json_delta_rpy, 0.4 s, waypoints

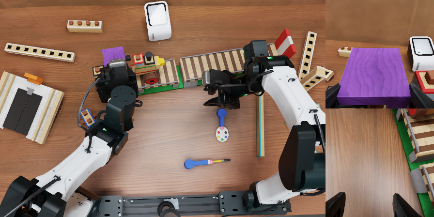R 308 -119 139, 2 68 -73, 100 -6 -3, 44. L 375 150 204, 95 14 -27, 14 -99 -1, 61. Camera 22 33 910, 31 -2 -95, -3 -100 1

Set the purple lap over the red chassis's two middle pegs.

{"right": {"position": {"x": 0.0, "y": 0.1, "z": 0.2}}, "left": {"position": {"x": 0.1, "y": -4.3, "z": -7.7}, "rotation": {"roll": -0.5, "pitch": -0.7, "yaw": 0.3}, "grip": 0.20}}
